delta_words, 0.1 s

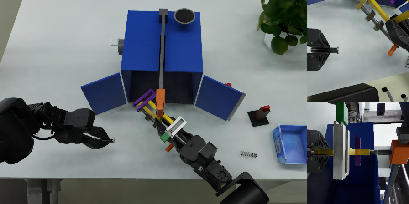R 10 771 332, -70 5 71, 72 0 70, 12. L -175 797 274, 47 88 6, -10 13 -99, 10. Camera 871, -1 89 46, 100 1 0

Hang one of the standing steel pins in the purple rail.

R right 0 tipaway 0 close 12 L right 13 up 15 away 6 tipaway 4 ccw 8 tipright 15 close 10
